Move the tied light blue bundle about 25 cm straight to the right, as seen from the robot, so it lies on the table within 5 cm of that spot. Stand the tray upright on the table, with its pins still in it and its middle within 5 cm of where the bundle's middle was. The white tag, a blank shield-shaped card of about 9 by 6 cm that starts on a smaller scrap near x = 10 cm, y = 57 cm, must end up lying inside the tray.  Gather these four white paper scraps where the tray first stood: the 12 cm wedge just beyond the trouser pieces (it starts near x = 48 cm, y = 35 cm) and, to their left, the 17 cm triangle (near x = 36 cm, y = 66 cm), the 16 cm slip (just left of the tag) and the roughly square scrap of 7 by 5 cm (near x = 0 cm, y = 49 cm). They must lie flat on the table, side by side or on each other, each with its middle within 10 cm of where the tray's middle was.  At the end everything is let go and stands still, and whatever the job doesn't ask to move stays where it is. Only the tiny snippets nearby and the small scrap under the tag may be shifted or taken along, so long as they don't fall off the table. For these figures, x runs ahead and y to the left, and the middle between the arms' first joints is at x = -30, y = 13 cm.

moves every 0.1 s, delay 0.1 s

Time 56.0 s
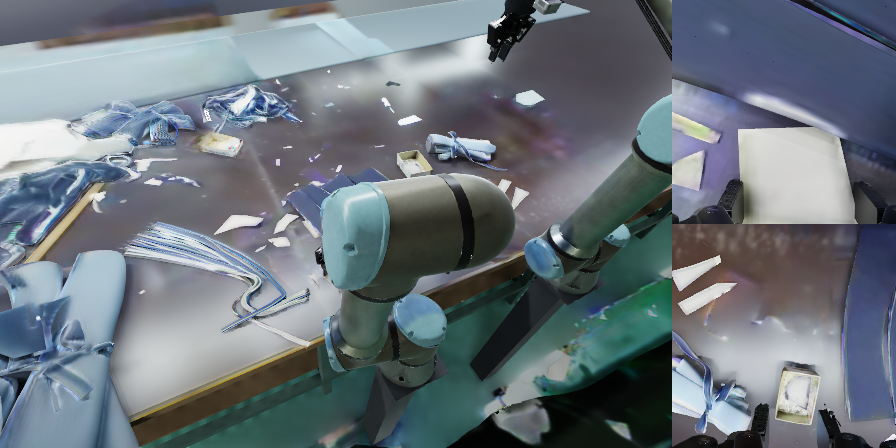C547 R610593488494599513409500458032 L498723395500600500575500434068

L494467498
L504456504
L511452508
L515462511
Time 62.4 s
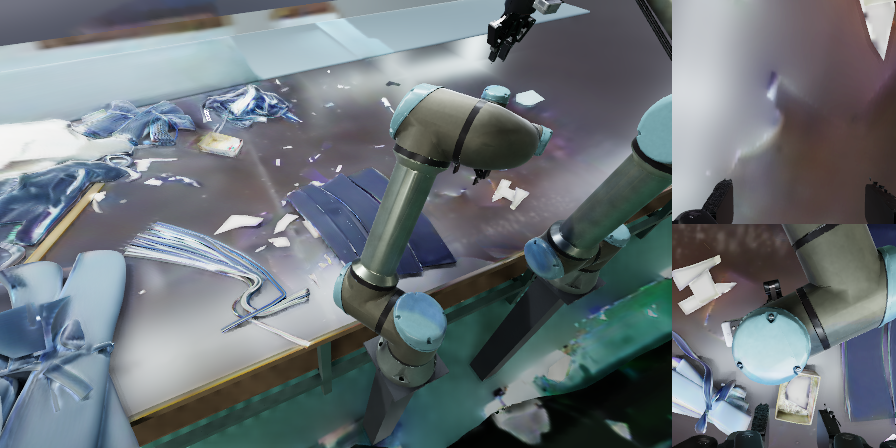C547 R610593488494599513409500458032 L612696484500600500560500420080

L422498489500510500500
L422498490500510499500
L422499490500510499500
L422499489500509499500
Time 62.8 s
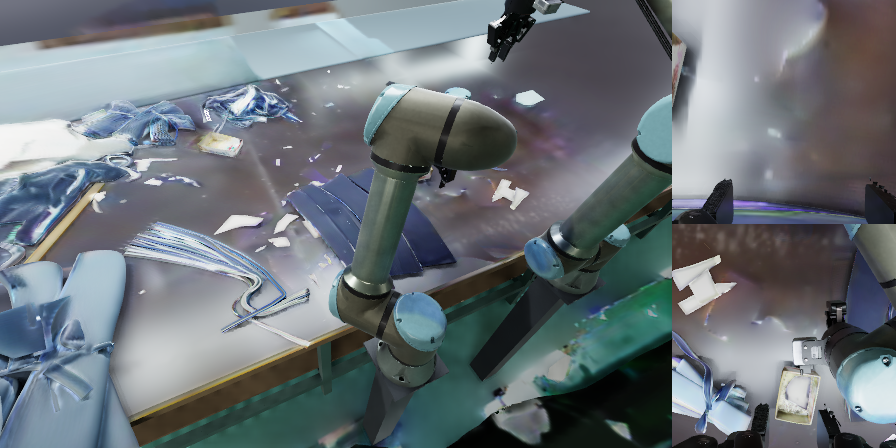C547 R610593488494599513409500458032 L583696481500600499550500413080

L422499489501509500500
L422499489501510500500
L422499489501510500500
L422500489500510500500
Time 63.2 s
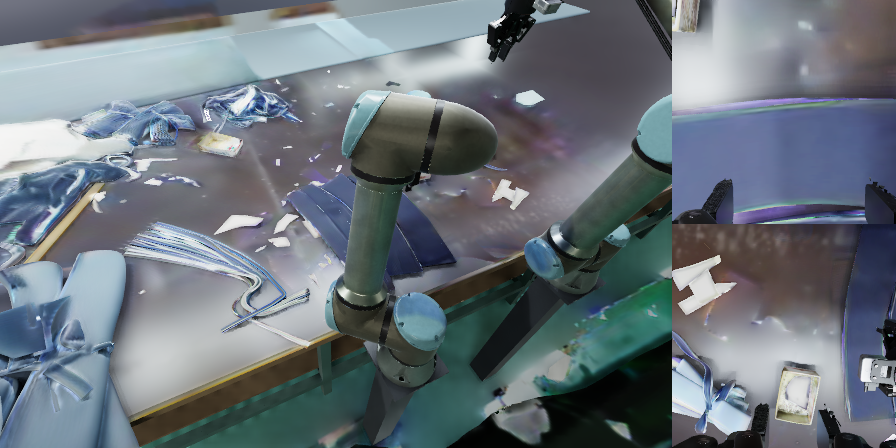C547 R610593488494599513409500458032 L551696476500600500537500407080

L421500489500510500500
L422500489500510500500
L422499489500510500500
L422499489500509500500
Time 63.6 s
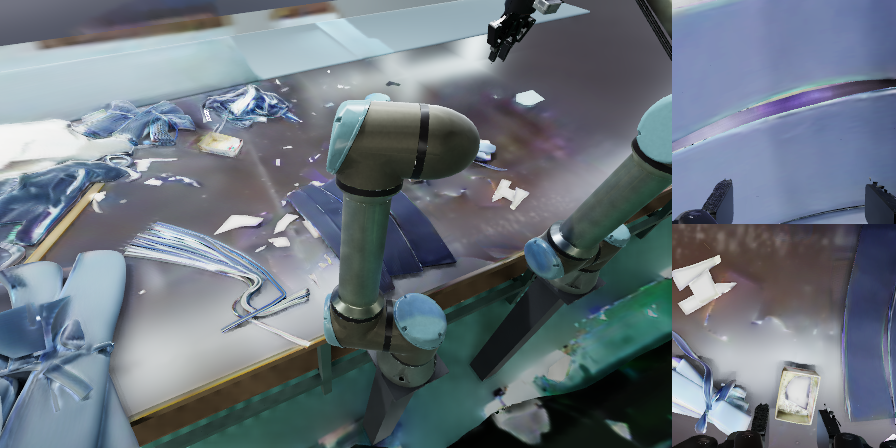C547 R610593488494599513409500458032 L525697473500600500527499404080

L422499490500509500500
L422501490500509500500
L422501490500510500500
L422501489500510500500
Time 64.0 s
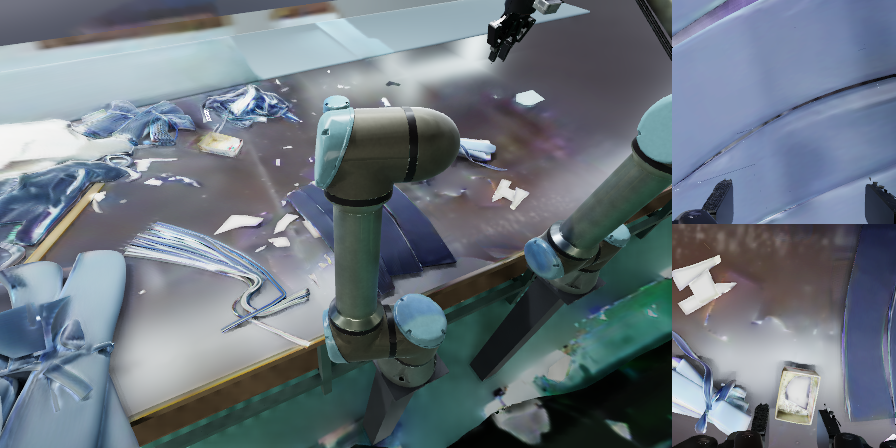C547 R610593488494599513409500458032 L496697470500600500515500401080

L422501489500510500500
L422501489500510500500
L422501489500510500500
L422501489500510500500
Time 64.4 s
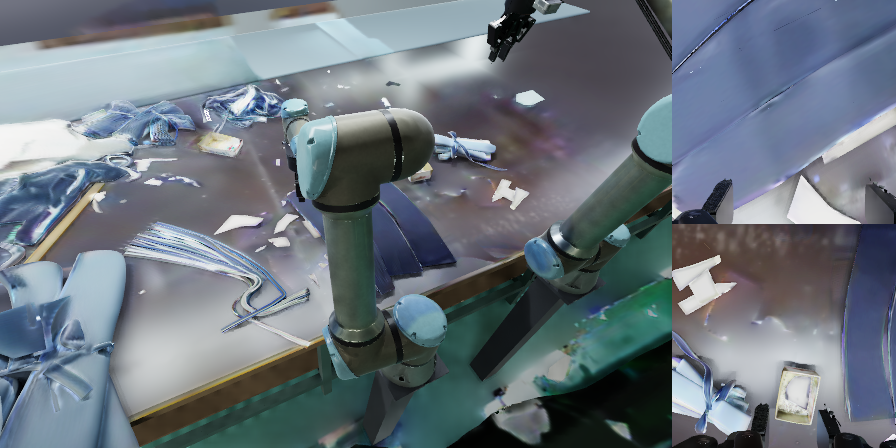C547 R610593488494599513409500458032 L464697466500600500501500400080

L422501489500509499500
L422501489500509499500
L422501489500510500500
L429501490500509500500
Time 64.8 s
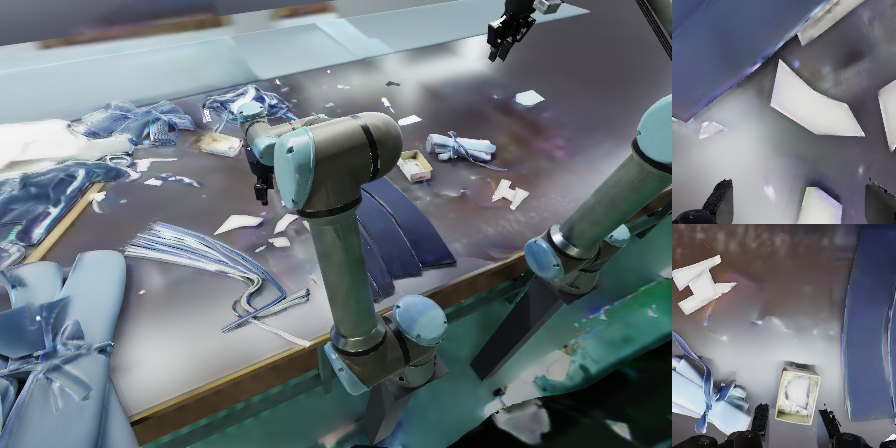C547 R610593488494599513409500458032 L438697462501600500490500400080

L435501491500508500500
L450501493500506500500
L462501495500505500500
L481500497
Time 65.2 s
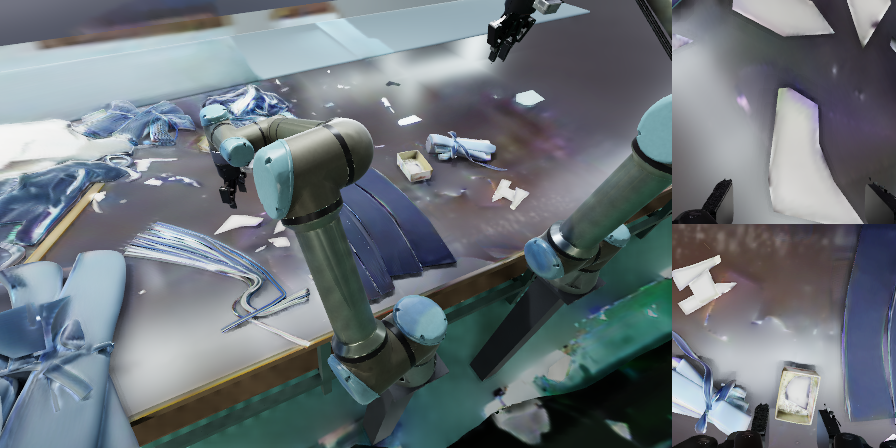C547 R610593488494599513409500458032 L416698460500600500481500402080

L492500499
hold
hold
L504507499500500500479
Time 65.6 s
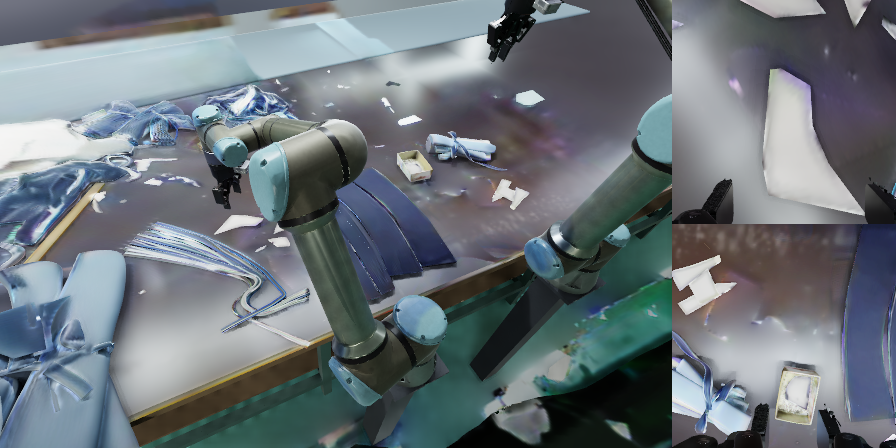C547 R610593488494599513409500458032 L413698459500600500479500402080

L508513499500500500479
L517529497500500500480
L523539497
L520545497
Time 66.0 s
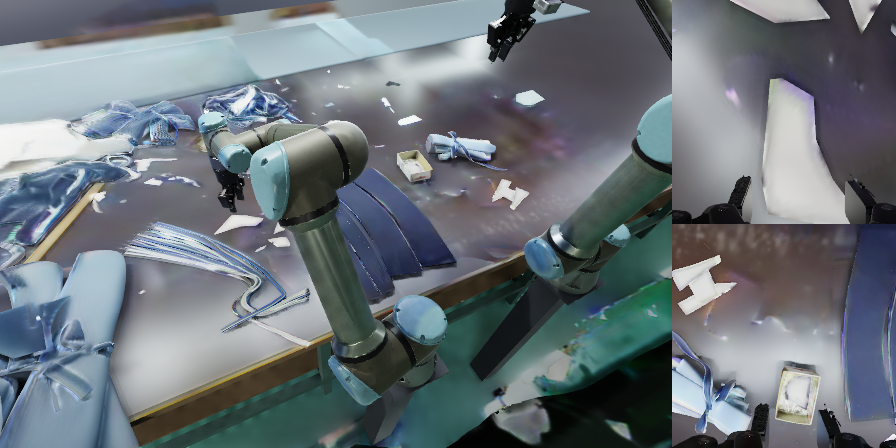C547 R610593488494599513409500458032 L417705458500600499479500402059

L511542499
L503533499
L502524499
L501514499
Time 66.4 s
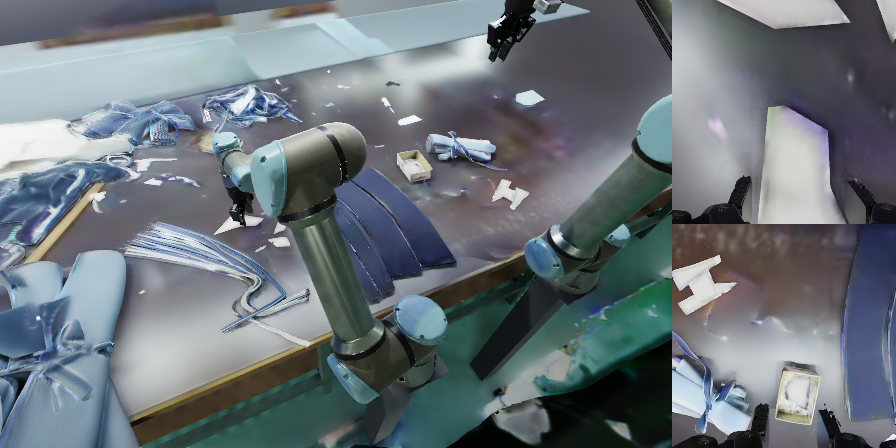C547 R610593488494599513409500458032 L421719458500600500479500402059

L501511500
L500506500
L500503500
hold
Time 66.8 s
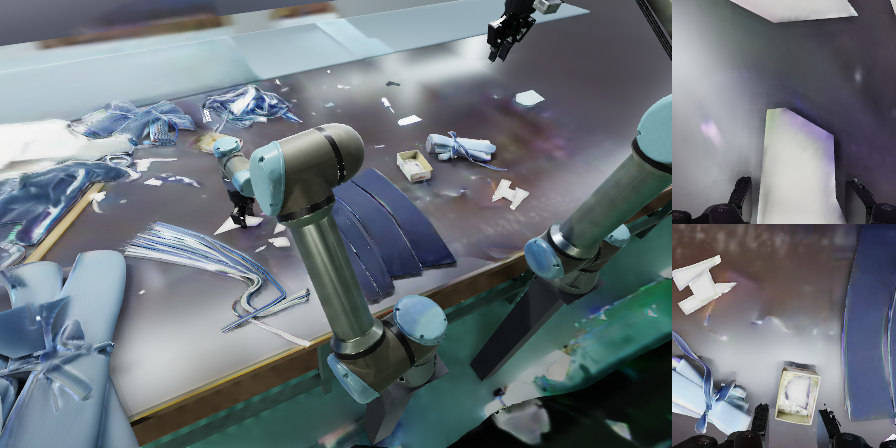C547 R610593488494599513409500458032 L421722458500600500479500402059

hold
hold
L500501499500501500485
L500500499500501500485
L500500500500500500486
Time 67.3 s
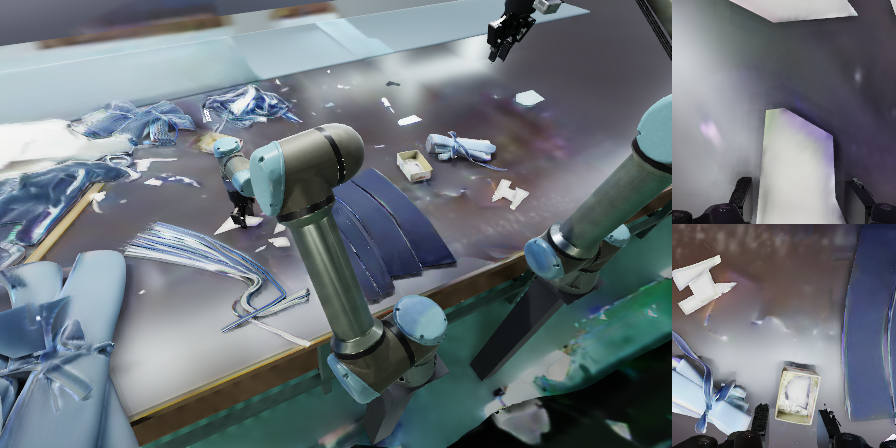C547 R610593488494599513409500458032 L421722458500600500479500402055

L501500500500500500493
L501500500500500500493
L500500500500501500493
L501493500
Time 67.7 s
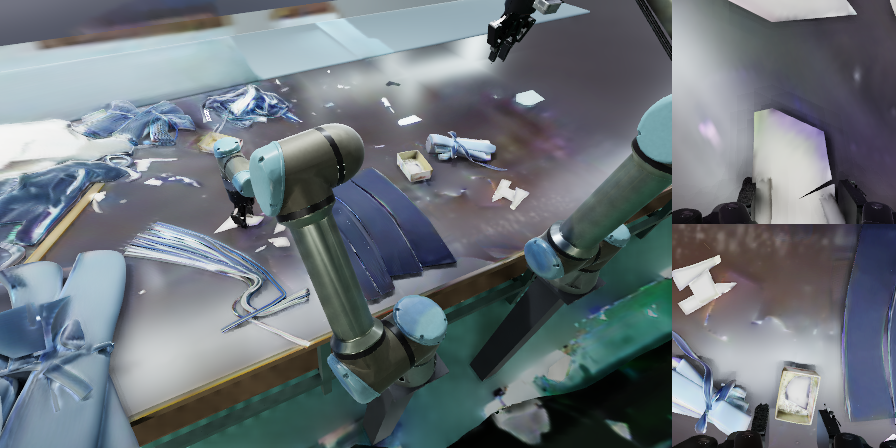C547 R610593488494599513409500458032 L421722458500600500479500402051

L501487500
L500471500
L499458502
L505449503
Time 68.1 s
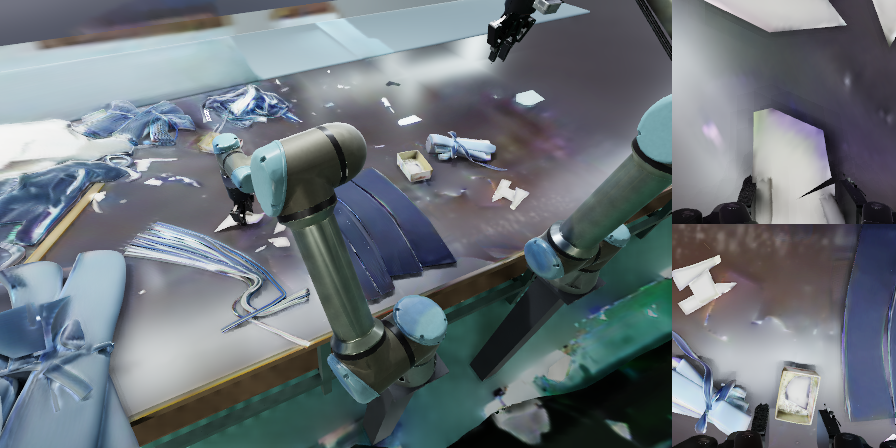C547 R610593488494599513409500458032 L421715457501600499478499402051

L511449504
L513461504
L511474504
L506488503
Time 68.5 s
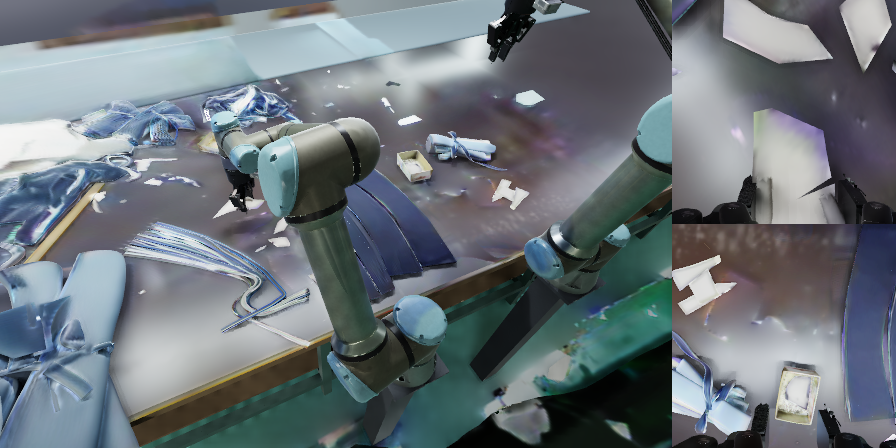C547 R610593488494599513409500458032 L425701458501600499478499402051

L503494501
L500498500
L500498500
L500497501
L500497501
L500498501
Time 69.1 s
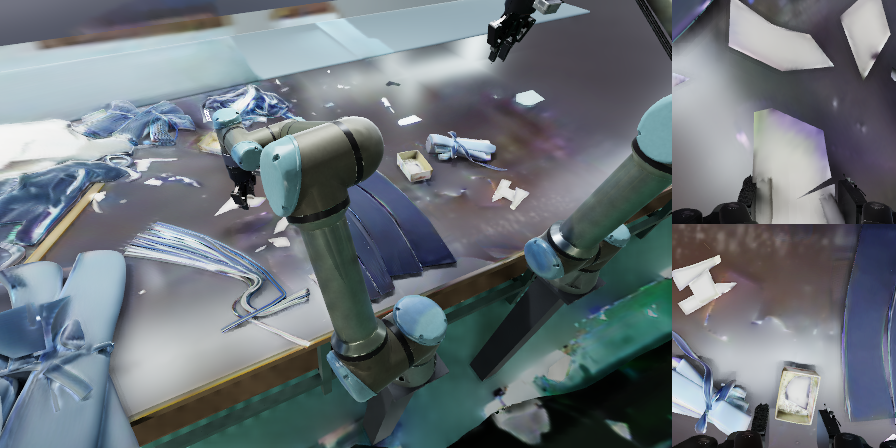C547 R610593488494599513409500458032 L426700458500600499478499402051

hold
hold
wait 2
L511500503500499500460
L522500505500498500490
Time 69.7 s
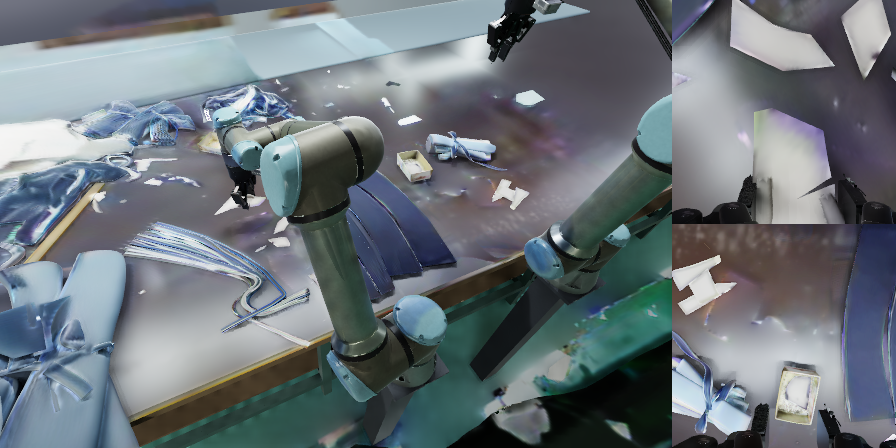C547 R610593488494599513409500458032 L426699459500600500478500402051

L539500509500496500490
L547500510500495500490
L561500514500494500490
L568500515500494500490
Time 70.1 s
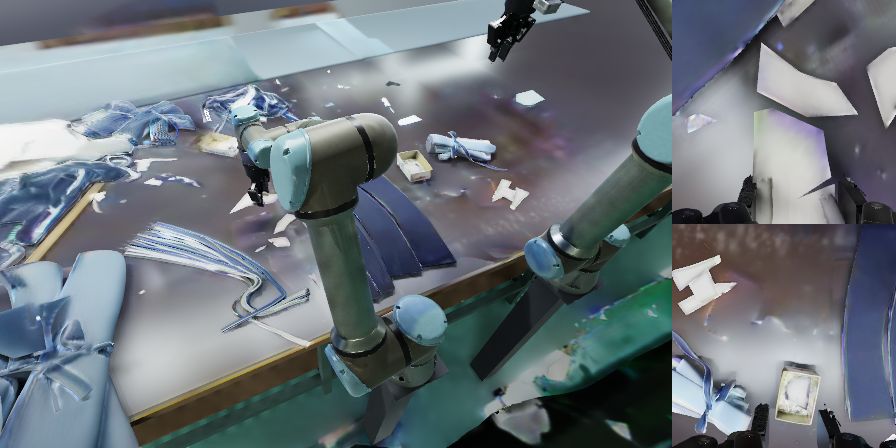C547 R610593488494599513409500458032 L441699462500600500483500401051

L574500517500494500490
L573500517500494500490
L573500517500493500490
L573500517500493500490
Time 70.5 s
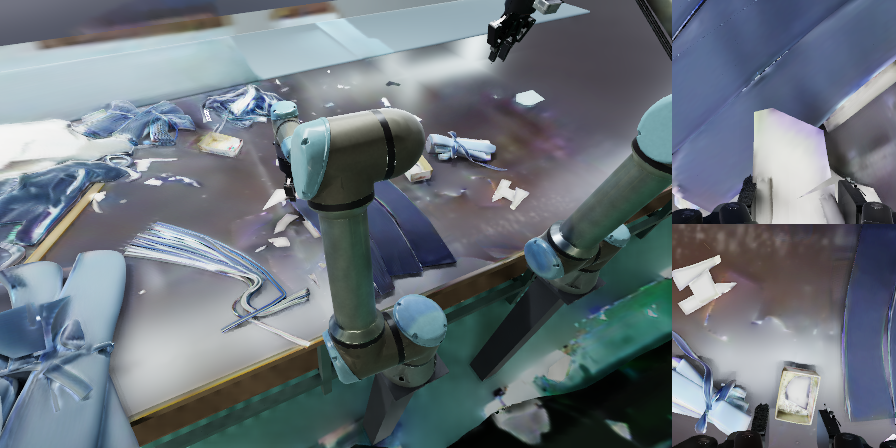C547 R610593488494599513409500458032 L467699468500600500491500400051

L573500516500493500490
L573500516500494500490
L573500516500493500490
L573500517499493500490
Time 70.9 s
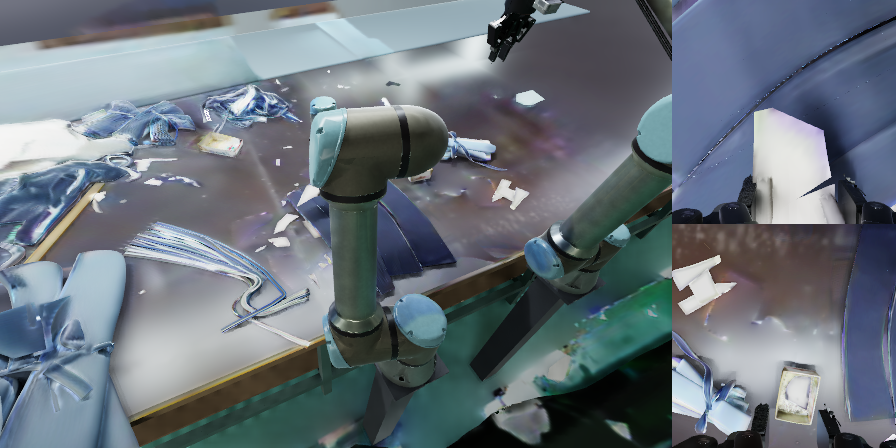C547 R610593488494599513409500458032 L494699474501600500500500400051

L573500517499493500490
L573500516500494500490
L573501517500494500490
L573501517500493500490
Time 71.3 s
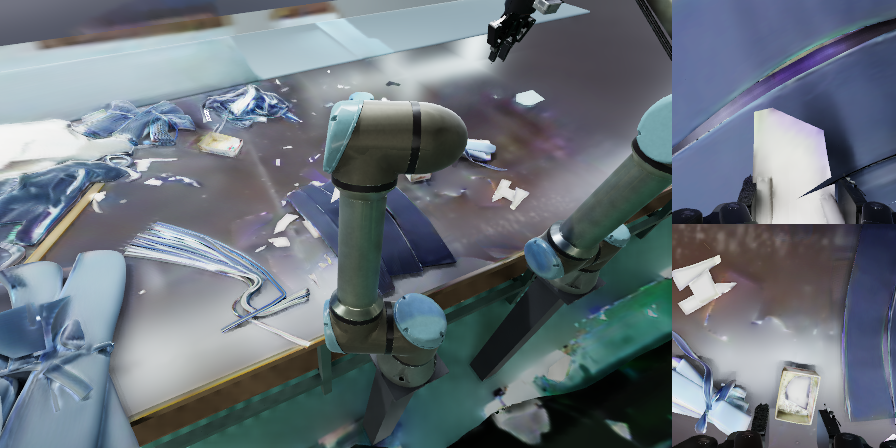C547 R610593488494599513409500458032 L522698480501600500508500400051

L573501517499493500490
L573501517500493501490
L573501517500494501490
L573502517500494501490
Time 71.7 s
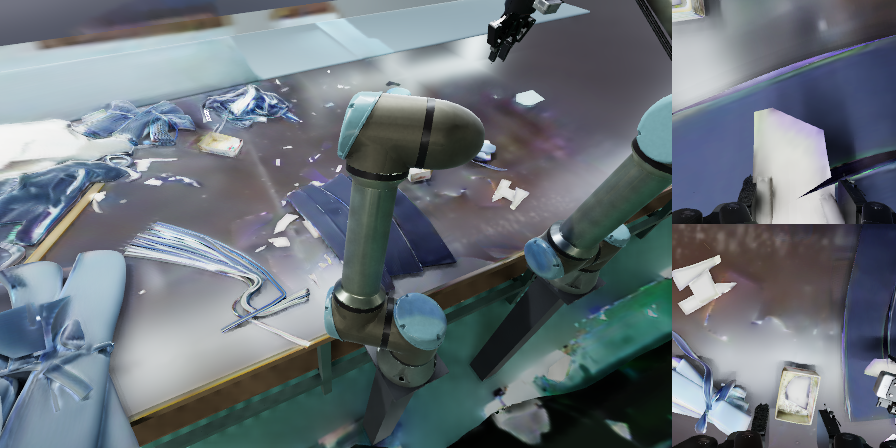C547 R610593488494599513409500458032 L549698486501600500517500401051

L573502517499494500490
L573502517499493500490
L573502517499493500490
L574502516500493500490
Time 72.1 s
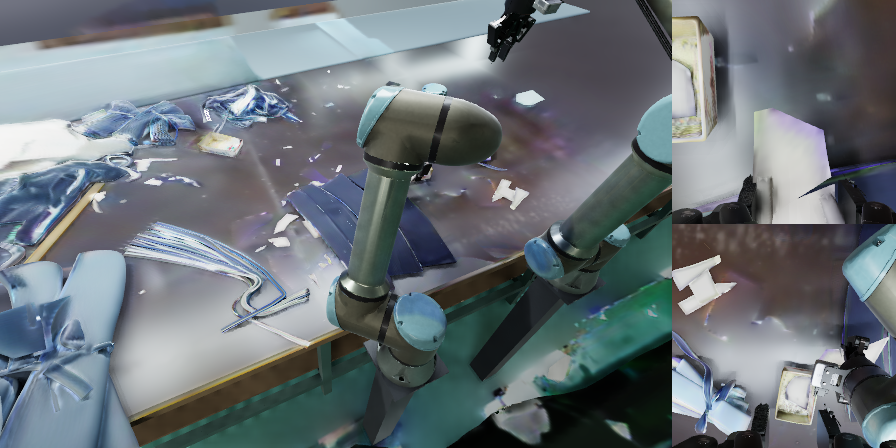C547 R610593488494599513409500458032 L576698492500600500525500403051

L573502517500493500490
L573502516500493500490
L573503517499494500490
L573503516499494500490
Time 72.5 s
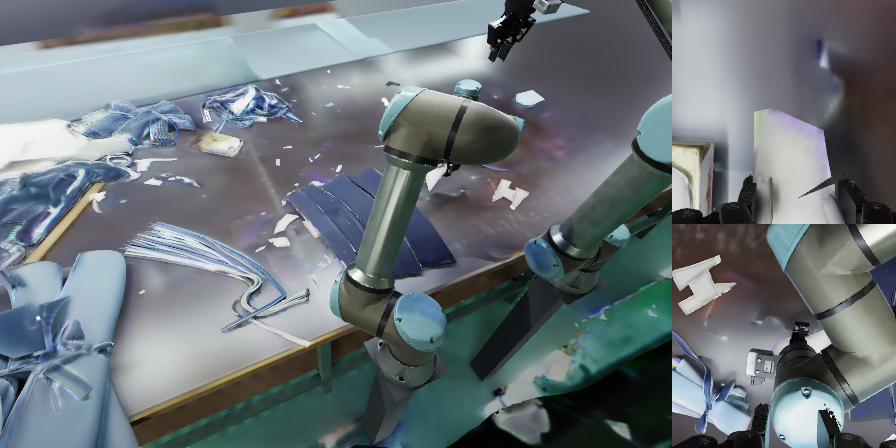C547 R610593488494599513409500458032 L603697498501600501534500406051

L573503517499494500490
L573503516499493500490
L574503517499493500490
L574503516500493501490
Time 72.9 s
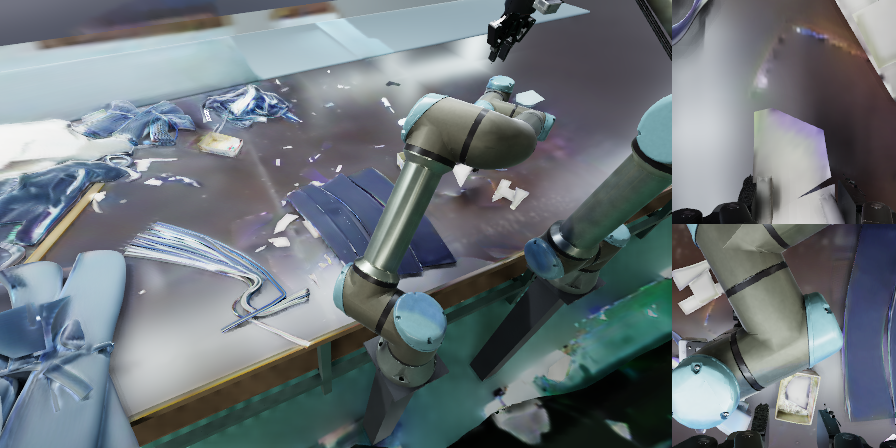C547 R610593488494599513409500458032 L634697505501600500542500409051

L567512515500494501490
L558522513500494501490
L534539508499497500490
L518548503
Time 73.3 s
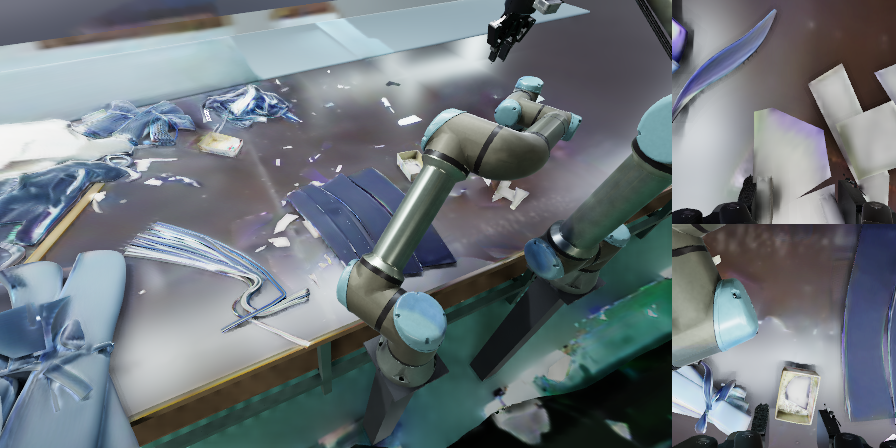C547 R610593488494599513409500458032 L654702510500600500548500412051

L503549500
L501544500
L499532499
L499523499
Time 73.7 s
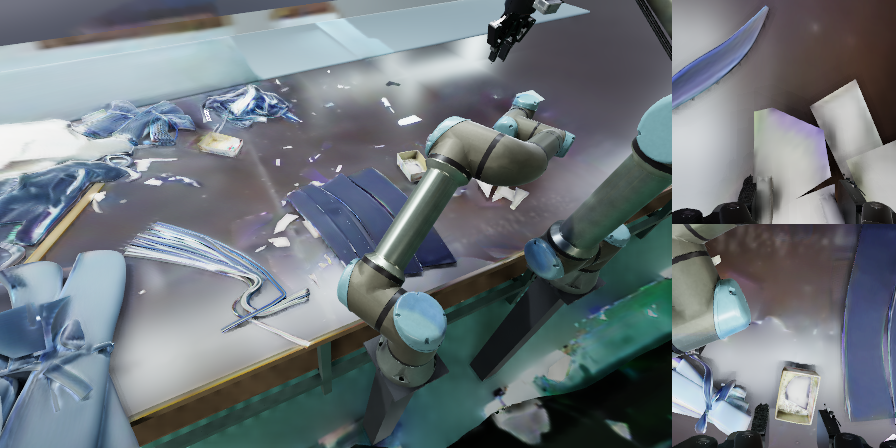C547 R610593488494599513409500458032 L657717510501600500548500412051

L499512499
L500508499
L500505499
L499504499
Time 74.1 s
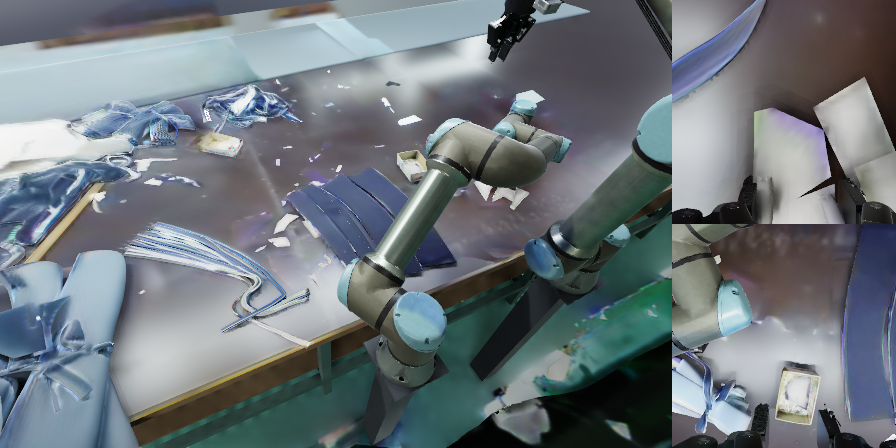C547 R610593488494599513409500458032 L657720510501600500548500412051

L500503499
L500503499
L500503499
hold
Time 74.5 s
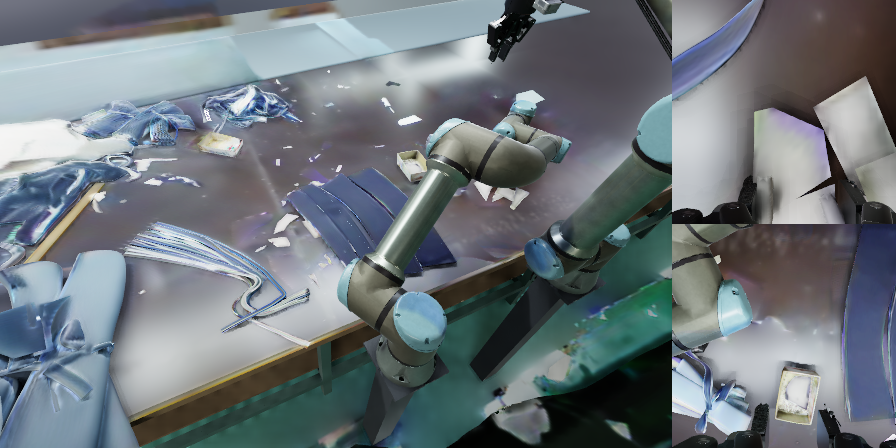C547 R610593488494599513409500458032 L657721510500600500548500412051

hold
L500501500500500500514
L500501500500500500511
L500500500500500500511
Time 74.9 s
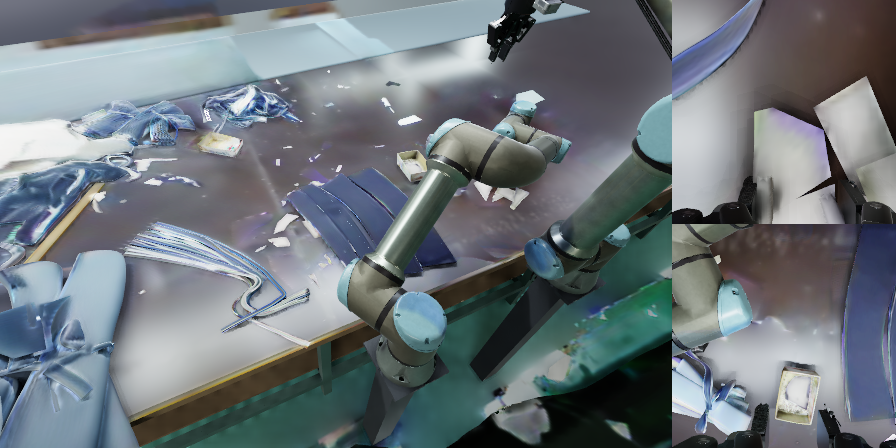C547 R610593488494599513409500458032 L657721510500600500548500412053

L499500500500500500505
L499491500
L500483500
L497463498
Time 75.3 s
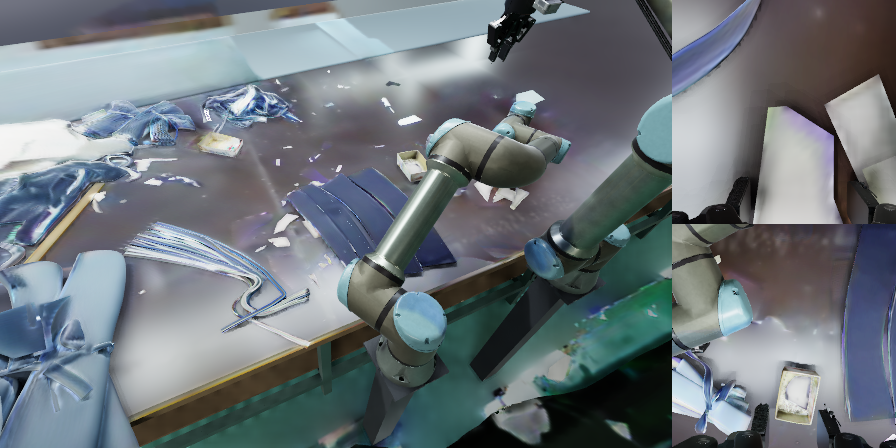C547 R610593488494599513409500458032 L656721510500600499548499412061

L495448497
L477447484
L462456474
L447467463
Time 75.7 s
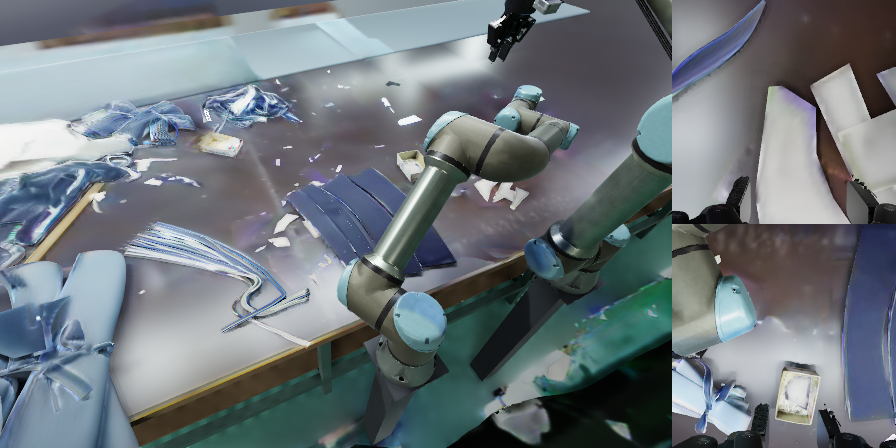C547 R610593488494599513409500458032 L652705506500600499548499412061

L444473461
L440478458
L440478457
L440478457
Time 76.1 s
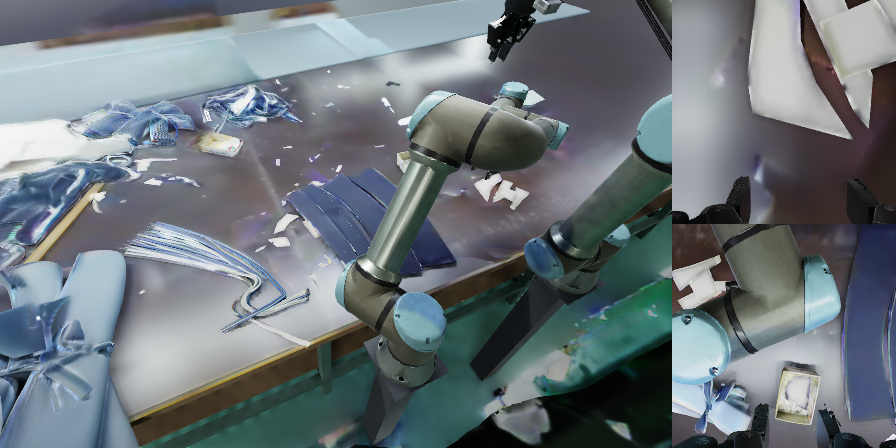C547 R610593488494599513409500458032 L631697491500600499548499412061

L440478457
L440479458
L440479458
L443480460
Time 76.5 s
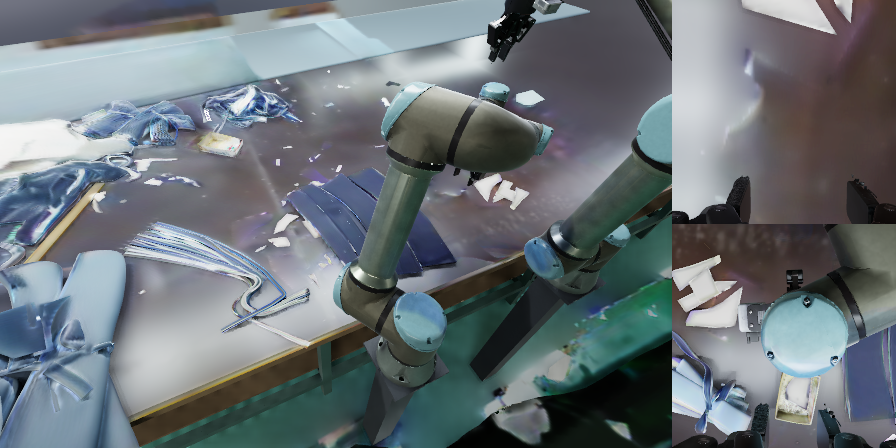C547 R610593488494599513409500458032 L608690475500600499548499412061

L446481462
L461486472
L473489481
L488494492
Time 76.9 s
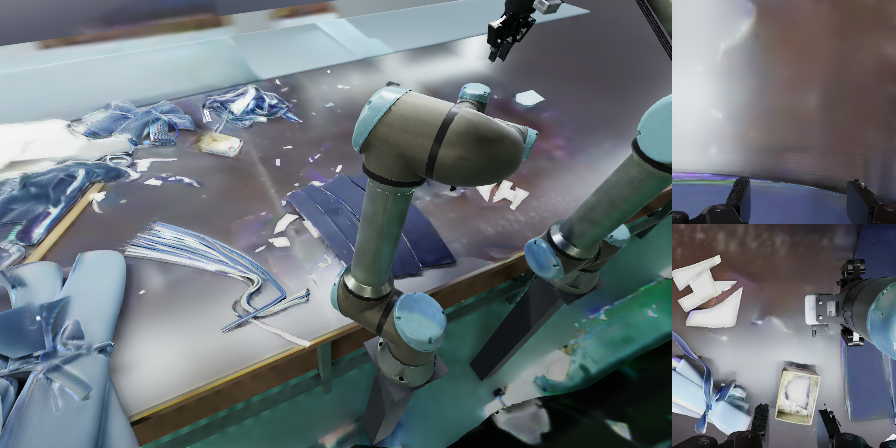C547 R610593488494599513409500458032 L590684462500600500548499412061

L494496497
L500499500
hold
hold
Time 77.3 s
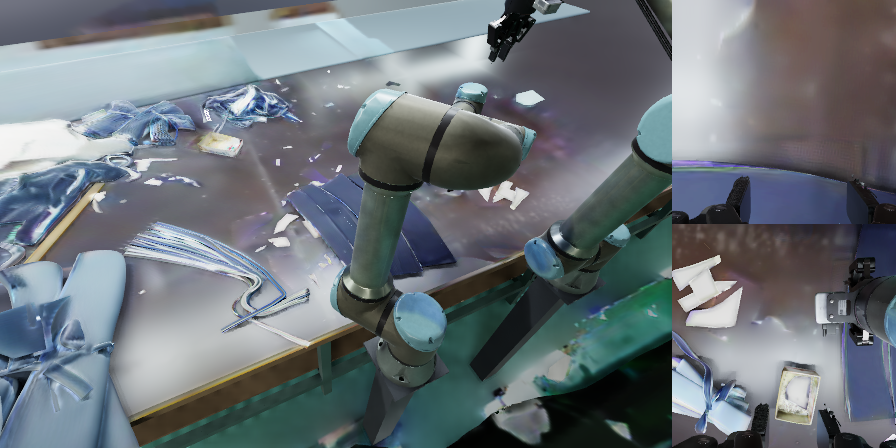C547 R610593488494599513409500458032 L588684462500600500548500412061

hold
hold
hold
hold
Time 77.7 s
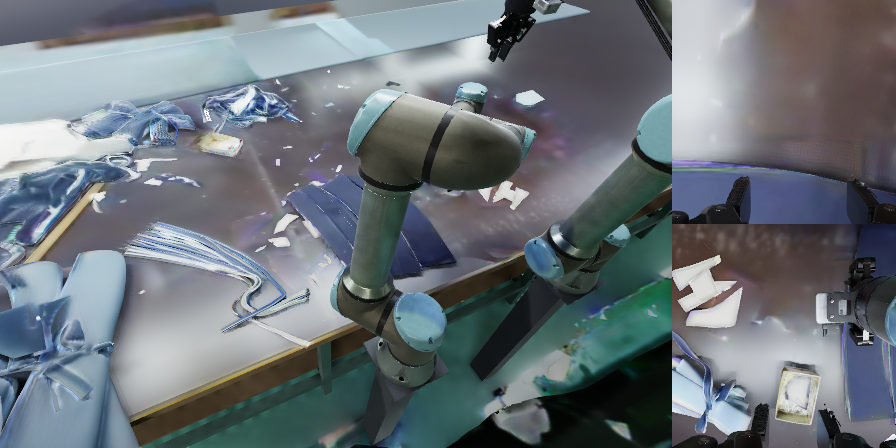C547 R610593488494599513409500458032 L588684462501600500548500412061

hold
hold
hold
hold
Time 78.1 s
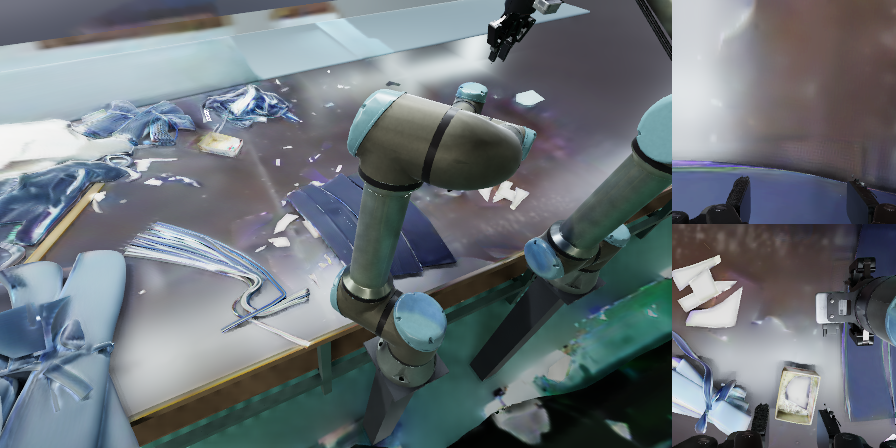C547 R610593488494599513409500458032 L588684462501600500548500412061

hold
hold
hold
hold
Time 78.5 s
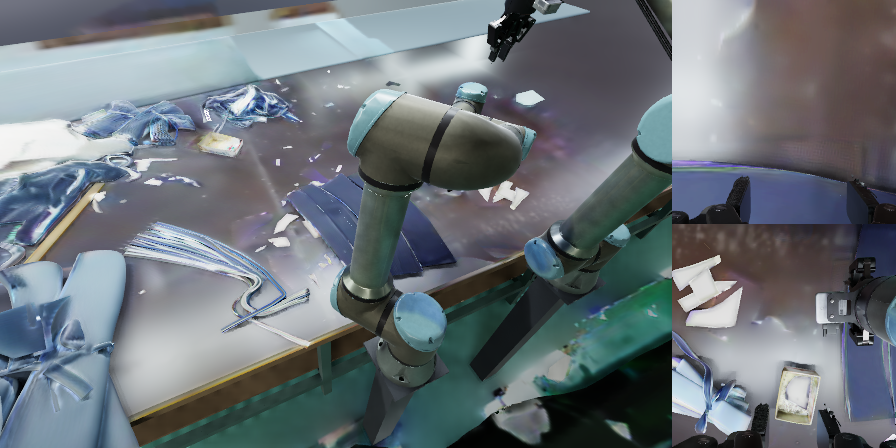C547 R610593488494599513409500458032 L588684462501600500548500412061

done
